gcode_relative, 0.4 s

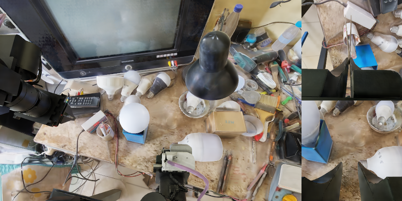R 223 -25 163, 93 15 -33, 17 -99 1, 25. L 250 272 212, 14 14 -98, 99 -9 13, 2. Camera 145 10 628, 44 9 -89, 20 -98 0

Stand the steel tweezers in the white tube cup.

T1 G91 G1 X4.5 Y-94.6 Z17.5 A-2.3 B5.7 C-3.6 S25.1
T2 G91 G1 X6.1 Y-19.9 Z-2.4 A-11.8 B2.0 C9.3 S0.0
